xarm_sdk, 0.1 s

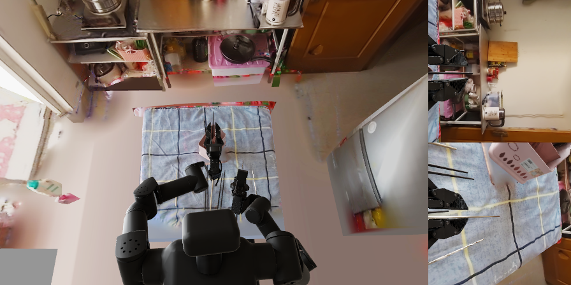R 381 -163 50, 63 -12 -77, -19 -98 0, 16. L 613 -23 228, 100 1 2, 1 -100 -3, 23. Camera 38 -23 1377, 39 0 -92, -3 -100 -1
right.set_servo_cartesian([381.0, -162.6, 50.3, -179.8, -40.0, -11.2])
right.set_gripper_position(123)
left.set_servo_cartesian([613.1, -22.9, 228.2, -58.8, -88.2, -120.9])
left.set_gripper_position(184)

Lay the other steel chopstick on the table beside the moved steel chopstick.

right.set_servo_cartesian([380.9, -162.6, 50.2, -179.9, -40.0, -11.2])
right.set_gripper_position(127)
left.set_servo_cartesian([609.5, -22.4, 234.7, -65.0, -88.3, -114.8])
left.set_gripper_position(193)
